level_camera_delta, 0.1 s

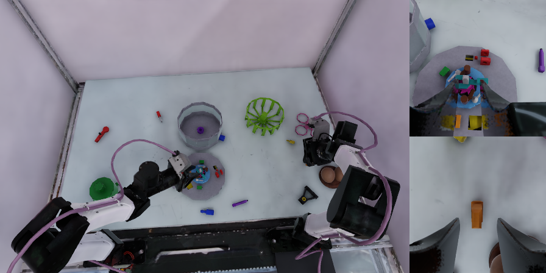R 392 881 401, -13 85 51, 97 0 24, 41. L -47 815 325, 82 25 52, 53 0 -85, 23. Camera 923, -1 87 49, 100 1 0

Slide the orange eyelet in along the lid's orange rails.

R498512504499500500501 L500500500500500500501
